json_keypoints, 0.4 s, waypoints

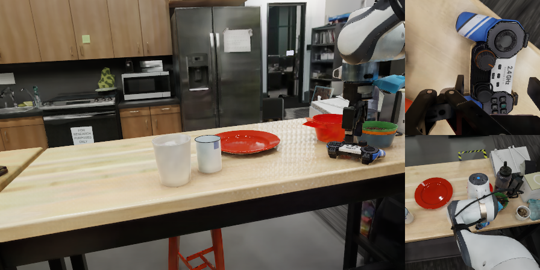R 396 -176 62, 1 0 -100, -20 98 0, 77. Camera 3 605 314, 80 -53 -27, -57 -82 -7
{"arm": {"points": [394.9, -175.6, 182.3, 405.5, -223.3, 62.5, 385.6, -128.4, 62.1]}}

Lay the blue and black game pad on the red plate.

{"arm": {"points": [394.6, -175.8, 137.5, 404.7, -223.0, 17.5, 384.8, -128.5, 17.5]}}
